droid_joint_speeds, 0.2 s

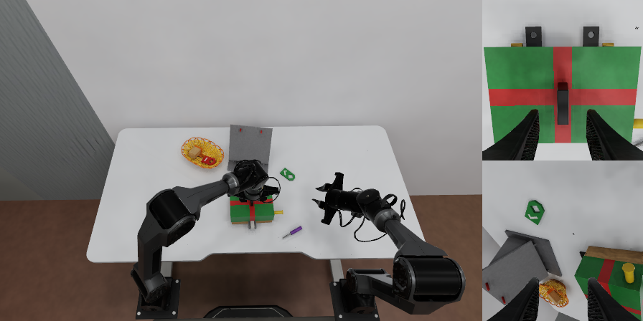R joints 2 68 -28 58 30 56, 269 -207 162, 52 39 -76, -85 30 -42, 31. L joints -51 109 -81 11 59 -61, 277 8 125, 18 1 -98, 5 -100 0, 36. Camera -156 42 1027, 54 0 -84, 1 -100 0

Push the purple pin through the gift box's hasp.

[0.02, 0.00, 0.00, 0.00, -0.01, 0.01, 0.69, 0.00, 0.00, 0.00, 0.00, 0.00, 0.00, 0.62]
